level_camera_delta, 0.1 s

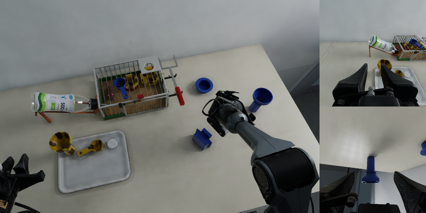R 293 745 388, 53 75 40, -59 -1 81, 90. L -380 606 159, -18 46 87, 98 1 20, 32. Camera 864, 0 88 47, 100 0 0

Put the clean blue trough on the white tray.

R466507477492499510496 L500500500500500500500
